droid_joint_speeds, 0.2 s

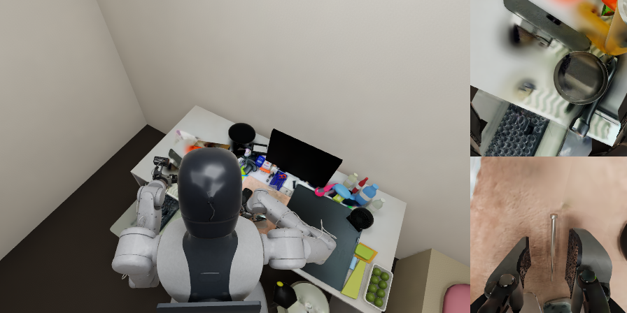R joints -69 -44 46 -113 -52 -35 69, 283 -126 32, 4 35 -94, 99 -12 -1, 31. L joints 89 -84 -92 -126 79 -7 -64, 458 241 216, 80 -12 -58, -16 -99 -2, 121. Camera -194 -49 1342, 55 -4 -83, -3 -100 2

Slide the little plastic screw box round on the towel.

[-0.06, 0.44, 0.15, -0.14, 0.16, -0.33, -0.17, 0.58, 0.00, 0.00, 0.00, 0.00, 0.00, 0.00, 0.00, 0.00]
